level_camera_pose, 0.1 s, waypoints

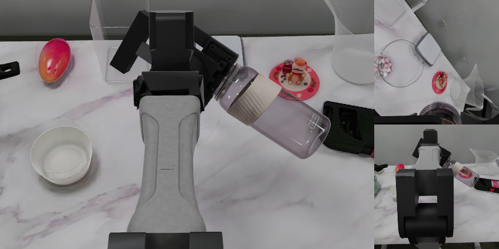R 55 600 523, 22 60 77, 52 -74 43, 66. Camera 813, 0 81 58, 100 0 0
R514650381522560577552426543066

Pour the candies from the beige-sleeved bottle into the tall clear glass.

R523647370515540590577438515025
